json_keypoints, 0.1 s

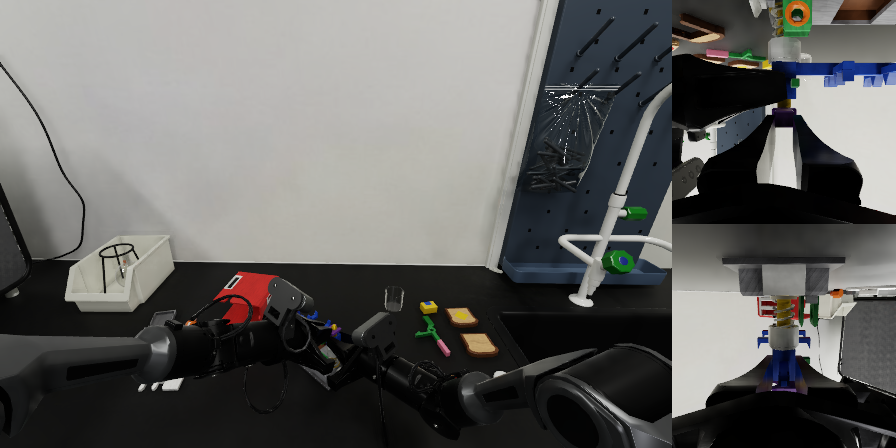R 476 -19 88, 70 71 -10, -71 70 1, 20. L 461 9 123, 66 -66 -37, 71 71 0, 13. Camera -1 -16 531, 92 0 -39, 0 -100 0
{"right": {"points": [392.2, -104.4, 99.5, 490.1, -33.1, 87.7, 461.6, -5.2, 88.0]}, "left": {"points": [382.4, 87.4, 168.0, 472.9, 20.5, 123.3, 449.7, -2.8, 123.2]}}

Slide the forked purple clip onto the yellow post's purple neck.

{"right": {"points": [393.1, -105.0, 101.0, 483.1, -26.0, 88.4, 468.7, -12.1, 88.5]}, "left": {"points": [384.4, 85.8, 169.3, 470.0, 13.4, 125.2, 455.7, -0.7, 125.1]}}
